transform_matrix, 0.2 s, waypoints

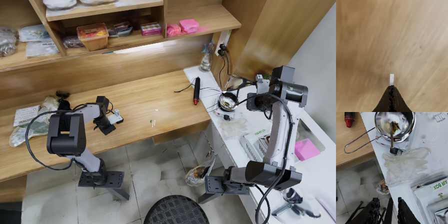R 271 -355 322, 46 1 -89, -2 -100 -3, 20. L 256 330 27, 5 2 -100, -71 -71 -5, 2. Camera -176 -2 917, 55 0 -84, 4 -100 3
right matrix: 0.885 -0.021 0.465 0.271 -0.030 -0.999 0.013 -0.355 0.464 -0.026 -0.885 0.322; gripper: 0.020
left matrix: 0.707 -0.705 0.050 0.256 -0.707 -0.707 0.016 0.330 0.024 -0.047 -0.999 0.027; gripper: 0.002

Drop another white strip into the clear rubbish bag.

right matrix: 0.885 -0.020 0.466 0.270 -0.030 -0.999 0.012 -0.355 0.466 -0.025 -0.885 0.321
left matrix: 0.696 -0.702 0.151 0.267 -0.711 -0.703 0.015 0.329 0.095 -0.118 -0.988 0.050; gripper: 0.000
